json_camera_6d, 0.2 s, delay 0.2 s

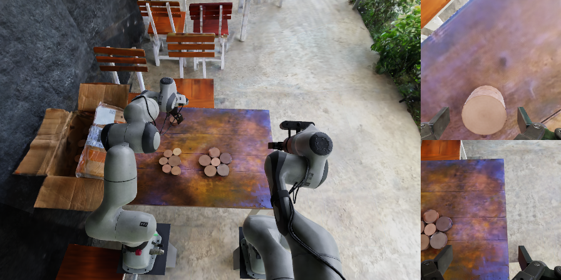R 317 30 1019, 1 5 100, 100 4 -1, 87. L -236 -131 1511, -2 51 86, 78 55 -31, 88. Camera 1277, 1 -50 -86
{"right": {"position": [0.317, 0.030, 1.019], "rotation": [0.038, -0.998, 0.053, 0.999, 0.038, -0.014], "gripper": 0.087}, "left": {"position": [-0.236, -0.131, 1.511], "rotation": [0.629, -0.662, 0.407, 0.777, 0.548, -0.310], "gripper": 0.088}}

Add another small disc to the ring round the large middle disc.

{"right": {"position": [0.317, 0.030, 1.019], "rotation": [0.038, -0.998, 0.053, 0.999, 0.038, -0.014], "gripper": 0.088}, "left": {"position": [-0.236, -0.130, 1.509], "rotation": [0.630, -0.662, 0.407, 0.776, 0.549, -0.309], "gripper": 0.088}}
